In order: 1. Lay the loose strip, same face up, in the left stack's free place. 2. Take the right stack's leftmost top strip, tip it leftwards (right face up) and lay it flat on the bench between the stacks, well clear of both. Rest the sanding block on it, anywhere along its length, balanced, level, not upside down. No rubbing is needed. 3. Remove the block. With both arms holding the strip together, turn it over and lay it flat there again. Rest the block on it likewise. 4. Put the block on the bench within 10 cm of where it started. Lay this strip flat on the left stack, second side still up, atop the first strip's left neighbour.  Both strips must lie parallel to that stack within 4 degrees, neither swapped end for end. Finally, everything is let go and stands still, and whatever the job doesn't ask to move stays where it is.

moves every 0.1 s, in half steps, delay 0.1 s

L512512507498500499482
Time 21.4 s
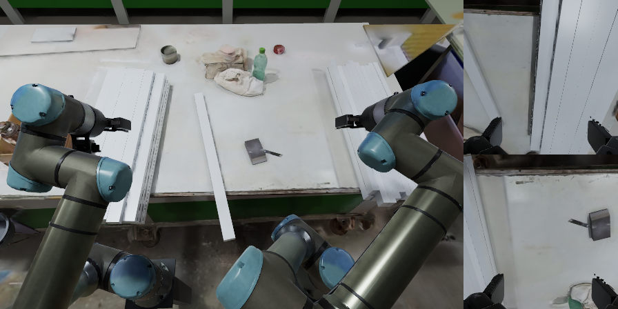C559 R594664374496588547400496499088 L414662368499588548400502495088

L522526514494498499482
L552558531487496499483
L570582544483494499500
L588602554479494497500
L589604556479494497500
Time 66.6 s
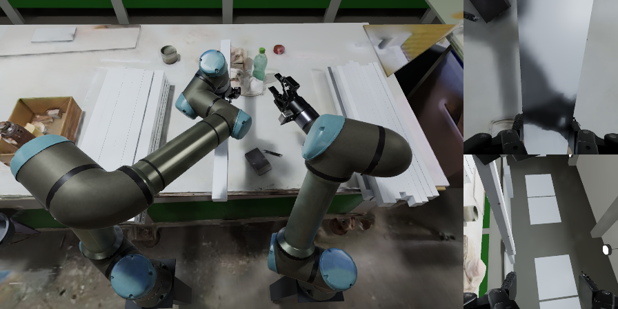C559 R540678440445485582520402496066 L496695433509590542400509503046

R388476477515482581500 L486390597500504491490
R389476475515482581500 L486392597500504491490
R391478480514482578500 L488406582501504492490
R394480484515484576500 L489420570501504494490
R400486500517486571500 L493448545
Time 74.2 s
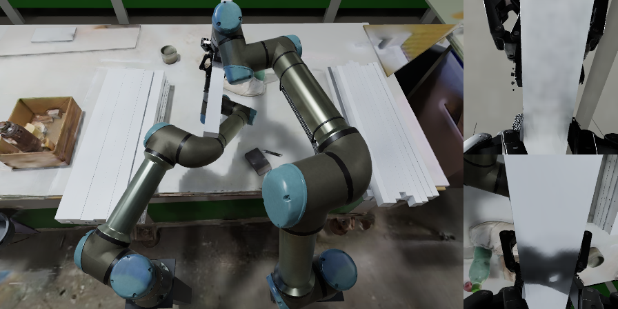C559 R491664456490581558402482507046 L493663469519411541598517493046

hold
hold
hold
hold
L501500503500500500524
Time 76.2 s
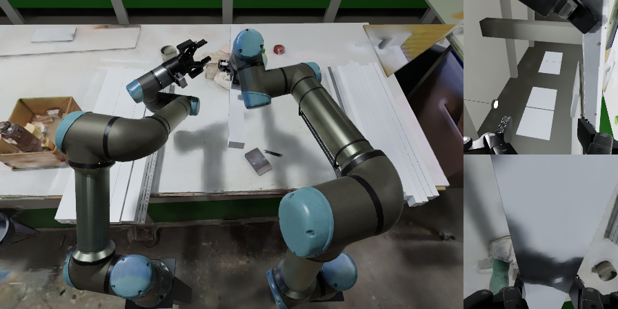C559 R506676439492581558401487505046 L481662462582488557513599502070

R501616393503494488490 L434506436496482590500
R500616395502494490490 L431524428492490588500
R498616394500494489490 L420548413483504589500
R499618393500494489490 L415566406480510590500
R497620396502494490490 L412578398475516592500
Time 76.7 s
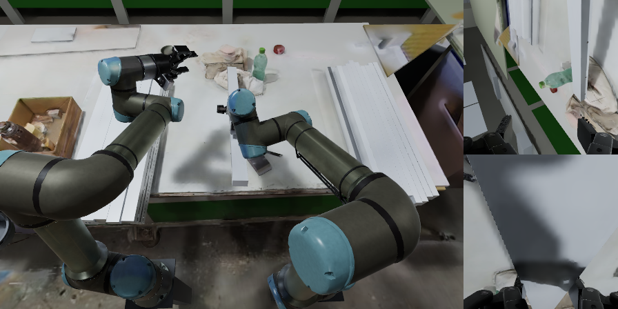C559 R506703416496581558400495500046 L466667446564546562445584494070

R497622398501496492490 L410580397475516592500
R492624403501498494490 L411576400474516589500
R489630406 L414572403475516587500
R485632410 L425562417479514574500
R483634414 L437552429481512564500
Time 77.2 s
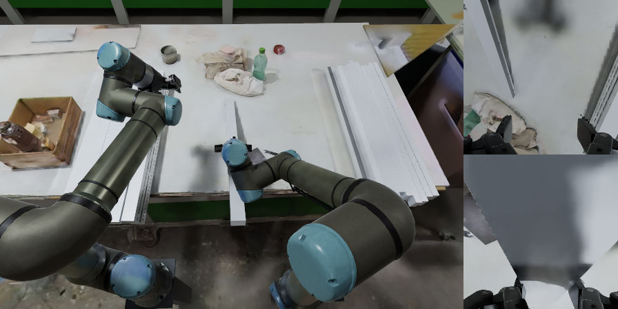C559 R504731393499581559400500497046 L446685423521588542404527493070

R487624435 L459534454489508541500
R491614455 L472524468492506529500
R497578481 L488510488497502512500
R500554491 L493504495
R501522498
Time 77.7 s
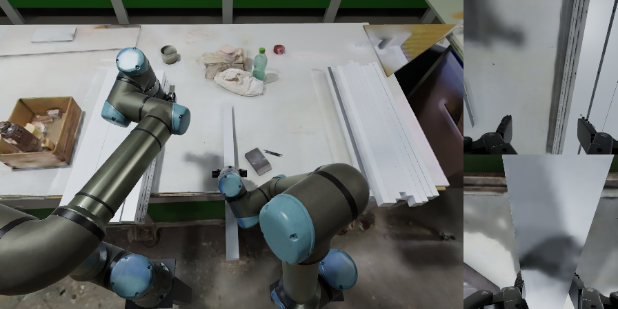C559 R502755382499581559400500497046 L438691415498594534400499497070

R503512497
hold
hold
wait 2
R502512501
R500526500
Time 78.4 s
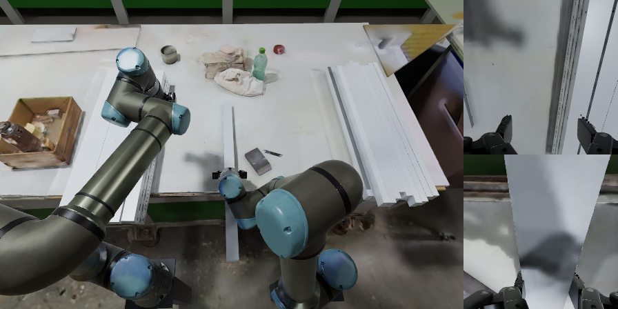C559 R502757382499581559400501497046 L438691414498594534400499497070

R500534500501498498490
R501530498
R501518498
R501510498
R501502498500500500524
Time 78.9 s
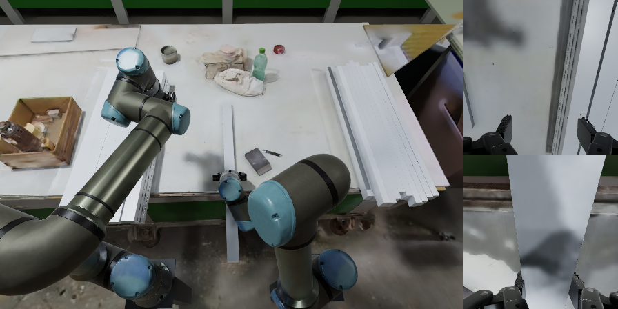C559 R502762382499581559400501497046 L438691415498594534400499497070

R501502498500500500524
R499502497500500500524
R498502499500500500518
R501502498498500499506
R501504498
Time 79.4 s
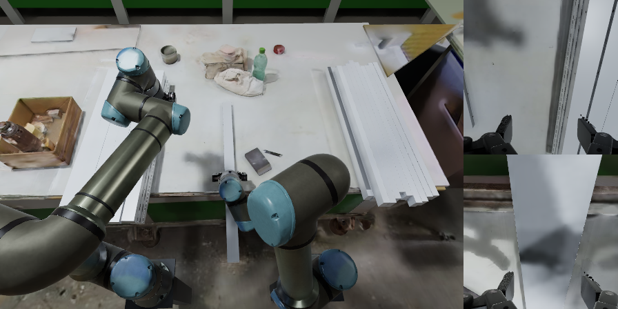C559 R502762382499580559400501497070 L438691415498594534400499497070

hold
hold
hold
R499490497
R498480495
R499452487
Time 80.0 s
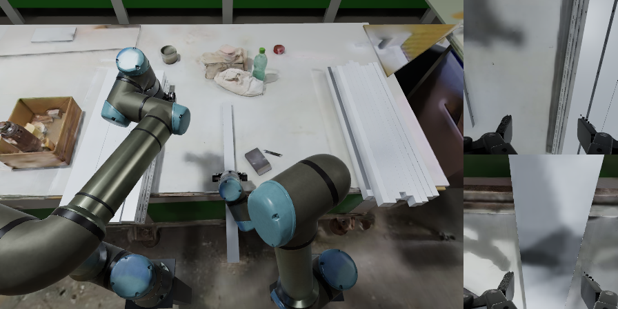C559 R502762382499581559400501497070 L438691415498594534400499497070

R500436480
R523424497484486497517
R544430519465472491517
R577452549447456486517
R592478558442452483500
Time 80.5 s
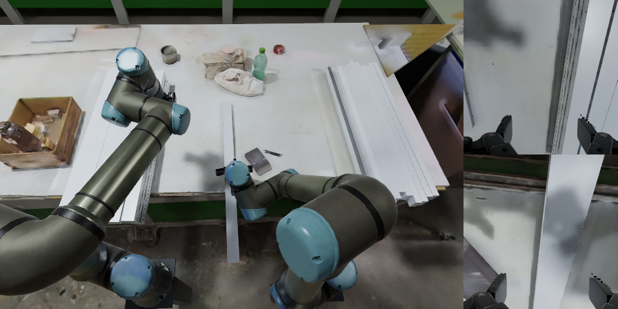C559 R507748382496588547401504485085 L438691415498594534400499497070

R607504564440450482500
R605510564439452484500
R589520556453462488500
R575528548466474492500
R551530529486488496500
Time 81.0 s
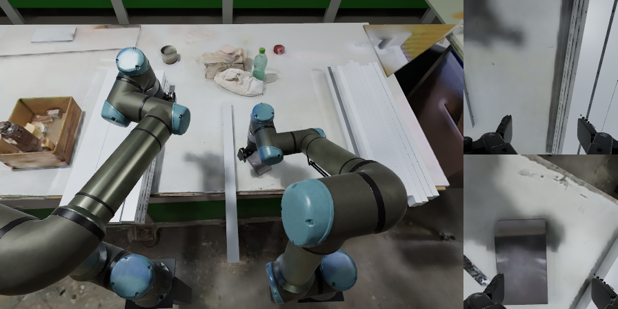C559 R528749396498600504413501451087 L438691415498594534400499497070

R536526522495494498500
R516516507
R505510502
hold
hold
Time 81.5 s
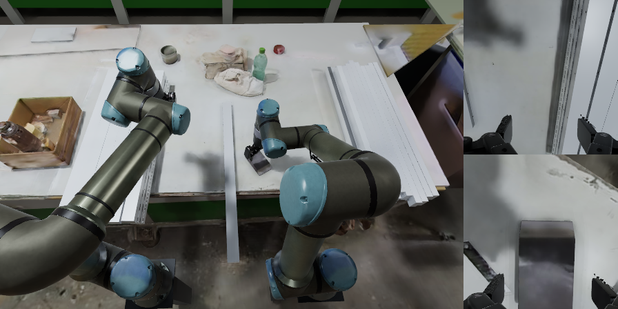C559 R534753399500600500415500447087 L438691415498594534400499497070

R501518498
R501534498
R501552498
R501556498
R501550498
R501542498
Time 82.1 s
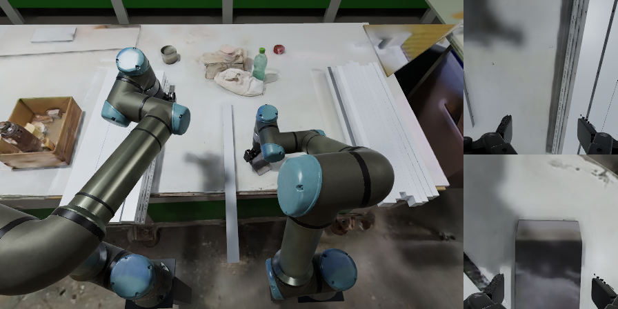C559 R534761399500600500415500447087 L438691415498594534400499497070

R501524498
R501514498
R501504498498500499460
R501502498498500499460
R501500498500500500460
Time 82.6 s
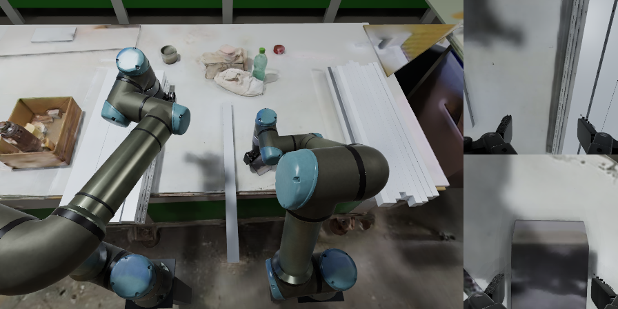C559 R534765399500600500415500447079 L438691415498594534400499497070

R500500500500500500460
R500500500500500500460
R500500500500500500460
R500500500500500500460
hold
